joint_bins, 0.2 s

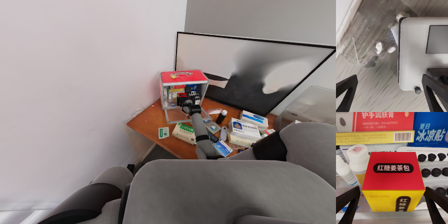R joints 5 -10 -12 -105 -11 38 2, 664 -66 103, 92 9 -39, 10 -100 0, 89. L joints 59 58 13 -129 53 49 19, 140 290 -187, 9 0 -100, 0 -100 0, 89. Torso joints 582. Base. Camera 66 61 569, 70 0 -72, 1 -100 1

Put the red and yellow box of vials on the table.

124 121 133 140 120 122 123 255 128 128 128 128 128 128 128 252 128 128 128 128
